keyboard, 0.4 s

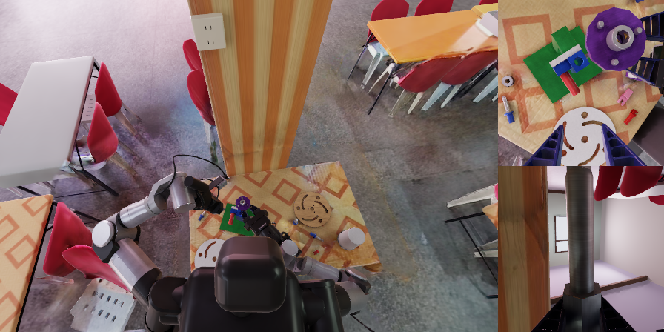R -45 999 339, -59 20 78, -79 4 -61, 27. L -138 926 311, 36 92 16, 71 -16 -69, 35. Camera 1314, -2 88 48, 100 2 0

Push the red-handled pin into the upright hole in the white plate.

R> a7 f3 w2 j1 x27
